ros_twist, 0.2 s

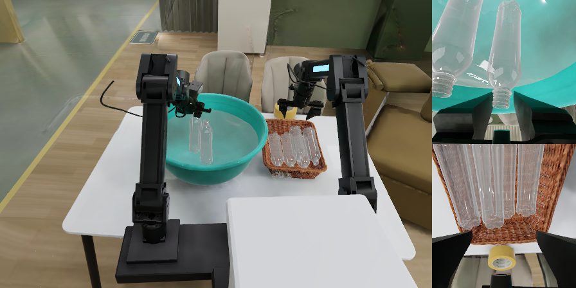R 529 -249 188, 29 -3 -96, 16 99 2, 84. L 553 148 201, 59 -33 -74, 48 88 0, 27. Camera -466 128 847, 78 -5 -62, -5 -100 1

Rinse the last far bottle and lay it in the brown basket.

right_twist: {linear: {x: -0.045, y: 0.081, z: 0.110}, angular: {x: 0.23, y: -0.06, z: -0.11}}
right_gripper: {position: 0.086}
left_twist: {linear: {x: 0.000, y: 0.000, z: 0.000}, angular: {x: 0.00, y: 0.00, z: 0.00}}
left_gripper: {position: 0.000}
